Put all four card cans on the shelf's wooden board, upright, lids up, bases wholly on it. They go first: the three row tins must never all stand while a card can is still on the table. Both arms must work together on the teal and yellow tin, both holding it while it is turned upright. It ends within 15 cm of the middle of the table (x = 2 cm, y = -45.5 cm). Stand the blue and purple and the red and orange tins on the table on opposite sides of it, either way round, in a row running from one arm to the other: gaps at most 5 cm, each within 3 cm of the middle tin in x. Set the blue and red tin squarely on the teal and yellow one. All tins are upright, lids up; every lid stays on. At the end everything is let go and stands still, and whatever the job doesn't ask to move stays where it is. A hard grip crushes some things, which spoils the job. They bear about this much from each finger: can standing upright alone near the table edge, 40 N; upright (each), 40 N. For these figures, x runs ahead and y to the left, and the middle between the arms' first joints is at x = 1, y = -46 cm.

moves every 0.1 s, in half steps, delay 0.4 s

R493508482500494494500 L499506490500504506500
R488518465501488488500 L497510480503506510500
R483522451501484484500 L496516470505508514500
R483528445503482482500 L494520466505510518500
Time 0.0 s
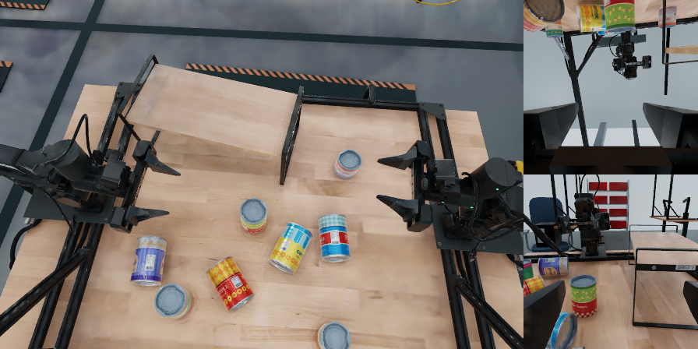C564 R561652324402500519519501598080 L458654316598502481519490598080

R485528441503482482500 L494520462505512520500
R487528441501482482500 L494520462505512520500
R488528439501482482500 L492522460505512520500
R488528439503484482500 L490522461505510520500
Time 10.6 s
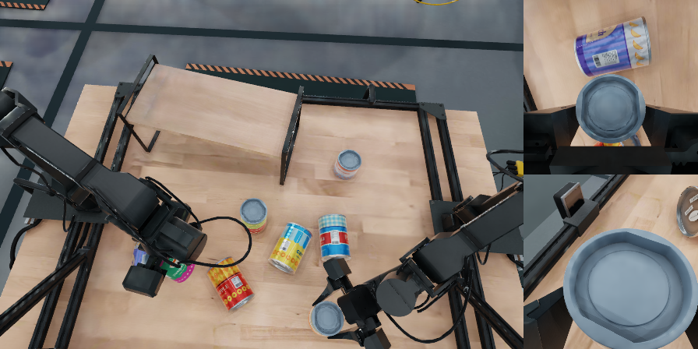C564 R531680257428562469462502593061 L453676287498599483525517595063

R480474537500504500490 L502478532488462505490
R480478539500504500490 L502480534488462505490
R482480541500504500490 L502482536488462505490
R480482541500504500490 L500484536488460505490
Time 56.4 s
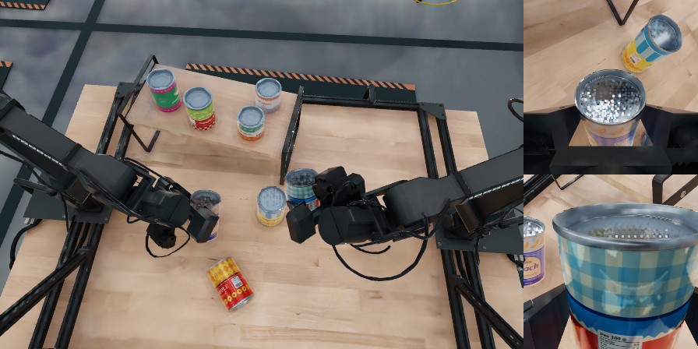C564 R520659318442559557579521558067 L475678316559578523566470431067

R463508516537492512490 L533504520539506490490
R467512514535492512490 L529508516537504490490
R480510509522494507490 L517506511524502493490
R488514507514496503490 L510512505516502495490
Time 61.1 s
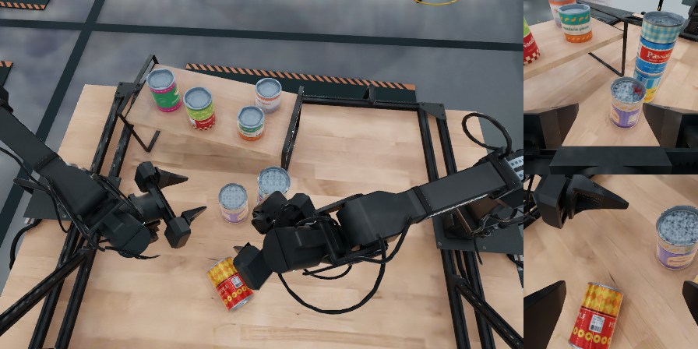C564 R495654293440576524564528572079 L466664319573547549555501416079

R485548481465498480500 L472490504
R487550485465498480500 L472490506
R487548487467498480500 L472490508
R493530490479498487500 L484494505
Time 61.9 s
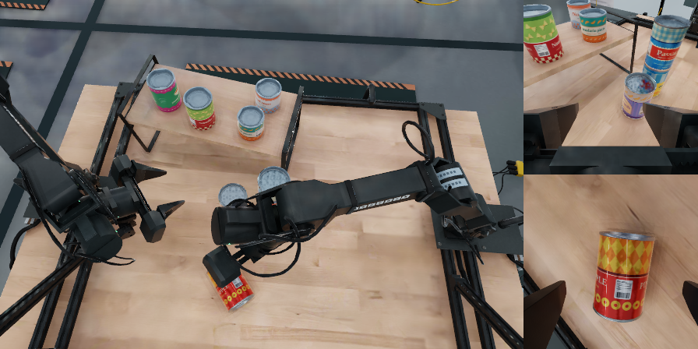C564 R489674285463592483573539556079 L455660321573547549555501417079

R498514498492498494500 L494498502
R498516498492498496500 L494496500
R496516500492498496500 L492498500
R498514500494498496500 L494498502
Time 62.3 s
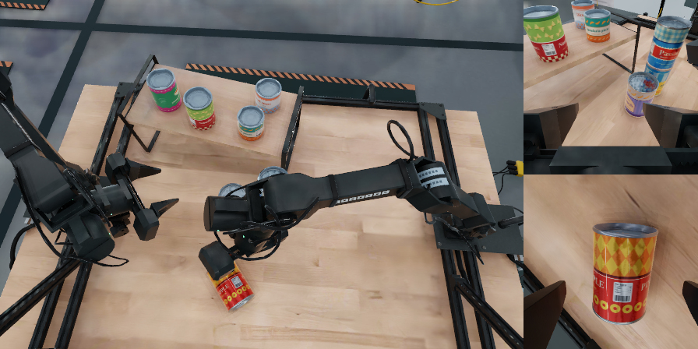C564 R488678285468591473575541552079 L453659322573548549555501416079

R498512500494498496500 L494498502
R500510500494498496500 L496498502
R500510500494500496500 L496498500
R498510500494500496500 L496498502
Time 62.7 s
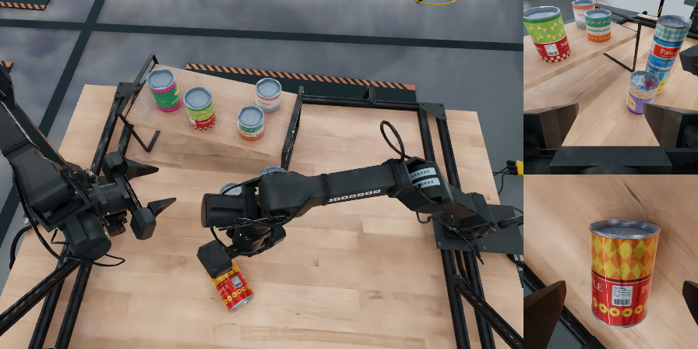C564 R488680285471590468575542550079 L452659322573548549555502416079

R500508500
hold
hold
hold
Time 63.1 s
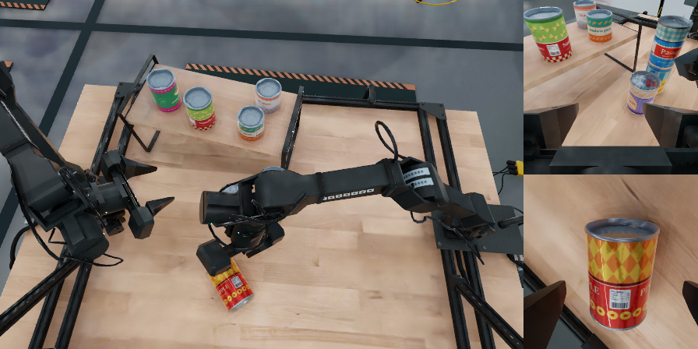C564 R487682285473589464576543549079 L451658322573548549555502416079

hold
R496516494
R491528488
R487542481
R485550479
R485548483
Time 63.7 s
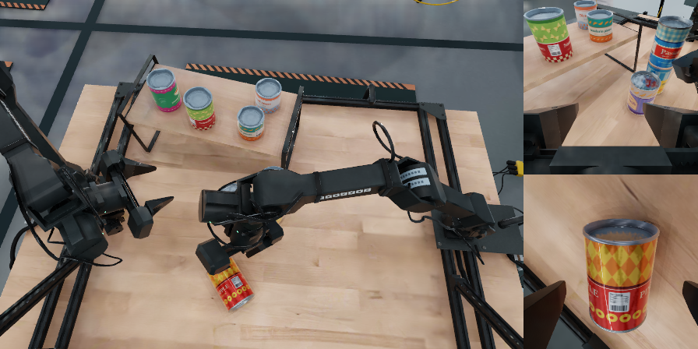C564 R487684284473589463576543549079 L451658322573548549555502416079

R485542487
R489526489502500502495
R494518492502500502495
R496510498500500500479
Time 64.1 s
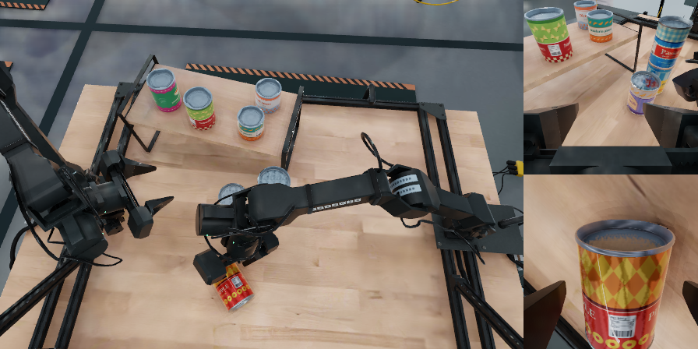C564 R484693280474589463576543549079 L451658322573548549555502416079

R498504500500500500482
R500500498500500500489
R500500500500500500490
R498498500500500500490
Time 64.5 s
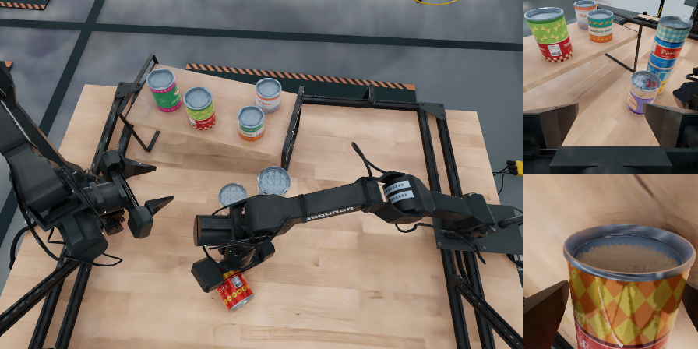C564 R483696279473589464576543549067 L451658322573548549555502416079

R500502500500500500490
R502476500502500502490
R504454504506500504490
R514450507517502511490
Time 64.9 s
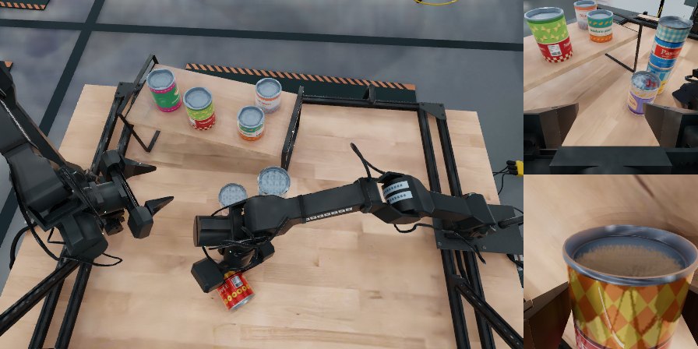C564 R483696279473589464576543549067 L451658322573548549555502416079

R525460511527504518490
R527474510533504522490
R523478513535506522490
R512486507521504513490
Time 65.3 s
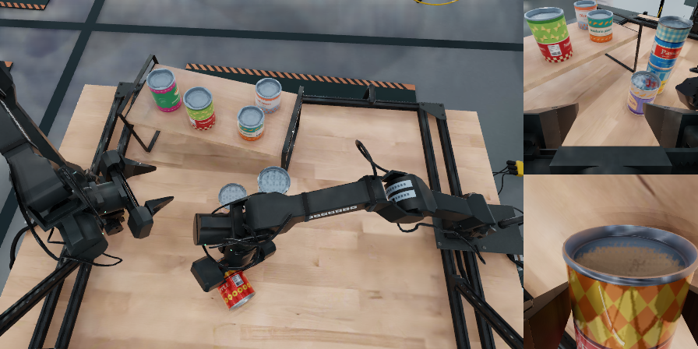C564 R484689280470590468575543551067 L451658322573548549555502416079

R504498504506502504490
hold
hold
hold
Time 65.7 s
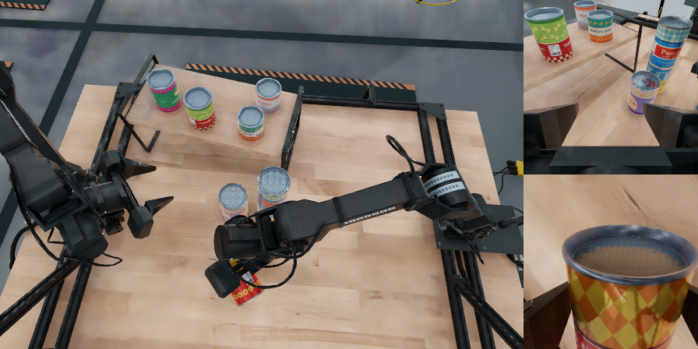C564 R488685282457590489571541558067 L451658322573548549555502416079

hold
hold
hold
R510486505510500505490
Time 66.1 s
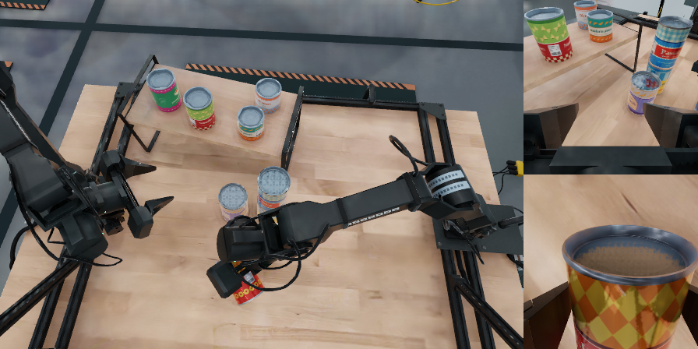C564 R488685282458590488571541558067 L451658322573548549555502416079

R521474509519500513490
R535476516529502518490
R545484523533504520490
R554494527537504520490
R558496529535504520490
R562500530535504520490
R564502530535504520490
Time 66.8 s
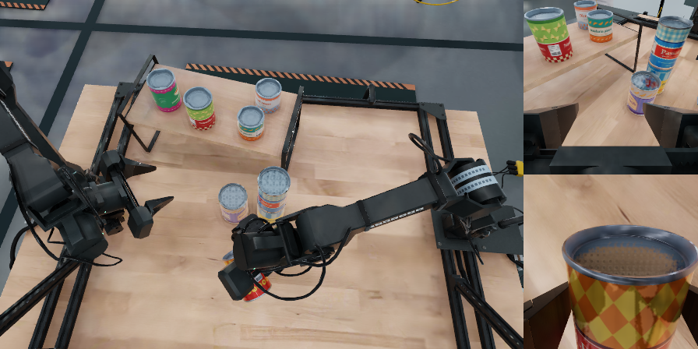C564 R494680285448585504567538564067 L451658322573548549555502416079

R566504532535504520490
R564502534535504520490
R562502538535506520490
R560502541535506520490
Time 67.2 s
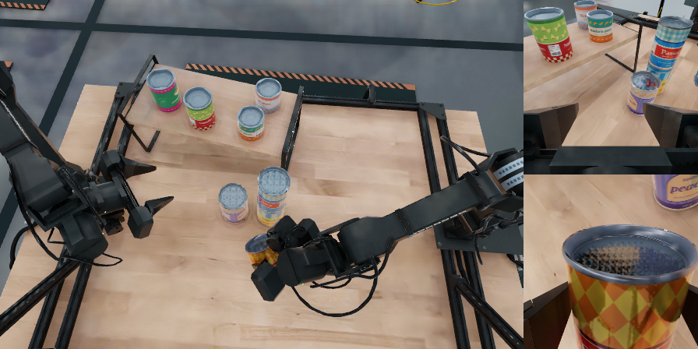C564 R506679292436573525563531571067 L451658322573548549555502416079

R559502545535506520490
R555502551535508518490
R545502555533508518490
R538504562533510516490
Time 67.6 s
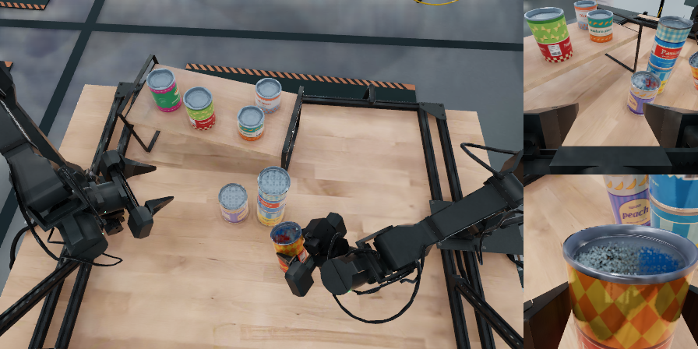C564 R519679299428555543561521576067 L451658322573548549555502416079

R524508567533510514490
R514514569533512514490
R507524552525508511490
R502532532518506505490
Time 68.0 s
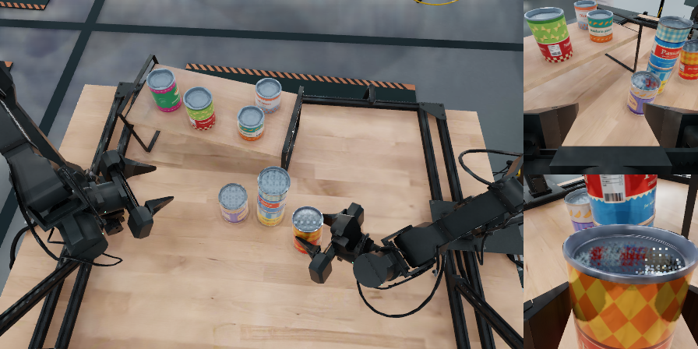C564 R528679310424533556562511577067 L451658322573548549555502416079

R499530512508502502490
R500526504
R500512500500500500514
R500504500500500500514
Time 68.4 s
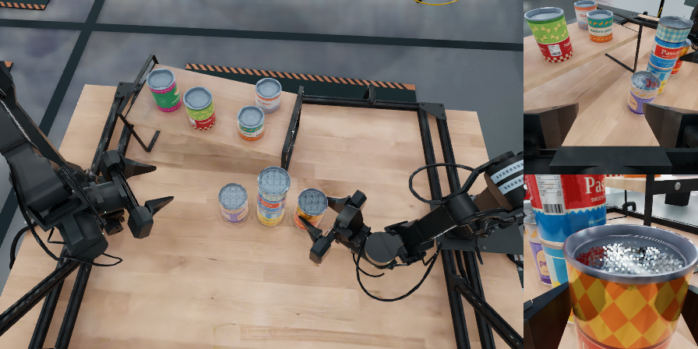C564 R530683321426516565566501575067 L451658322573548549555502416079

R500502498500500500510
hold
hold
hold
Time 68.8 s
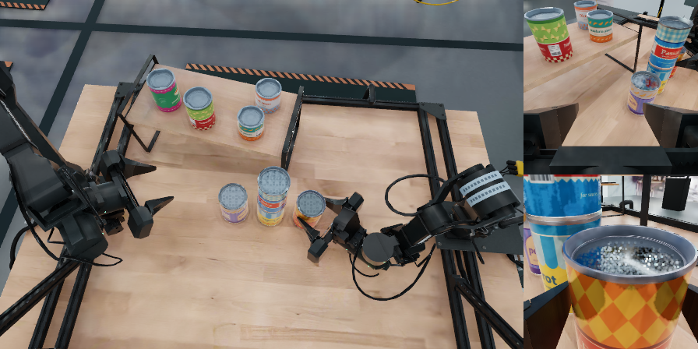C564 R530686321426515566567501575078 L451658322573548549555502416079

hold
R510488491
R519476483
R531458474
R538444472
R536432472
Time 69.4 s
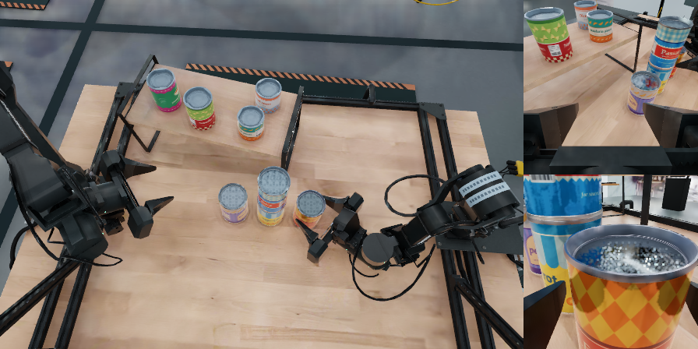C564 R530685321426515566566501575079 L451658322573548549555502416079

R533426476
R523432483
R515440489
R508466496
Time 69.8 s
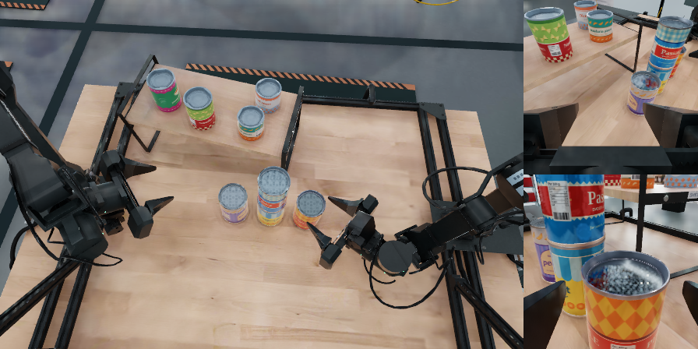C564 R536674315426515565566501575079 L451658322573548549555502416079

R504490500
R502502500
hold
hold
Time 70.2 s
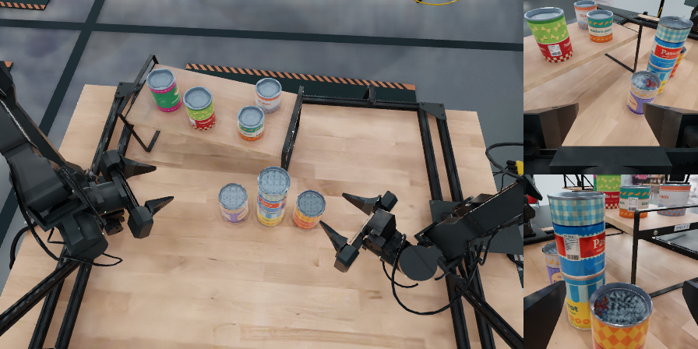C564 R540662312426515566567500575079 L451658322573548549555502416079

hold
hold
hold
hold
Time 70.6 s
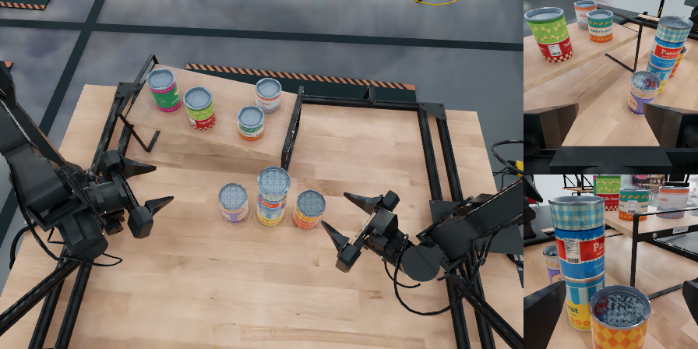C564 R540662312426515566567501575079 L451658322573548549555502416079

hold
hold
hold
hold
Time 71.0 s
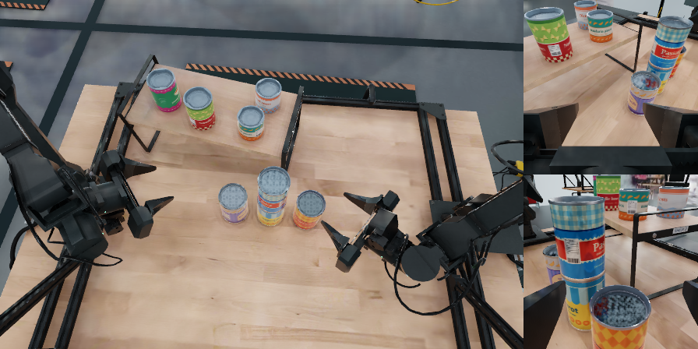C564 R540662312426515566567501575079 L451658322573548549555502416079

hold
hold
hold
hold
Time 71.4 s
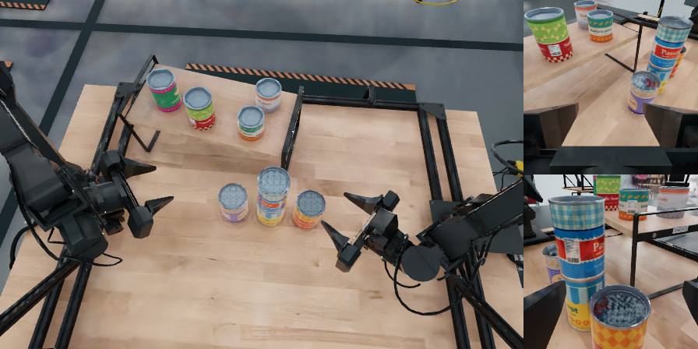C564 R540662312426515566567501575079 L451658322573548549555502416079

hold
hold
hold
hold
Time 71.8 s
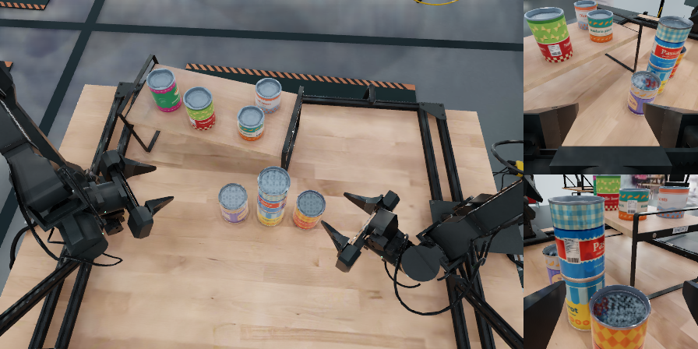C564 R540662312426515566567501575079 L451658322573548549555502416079

done
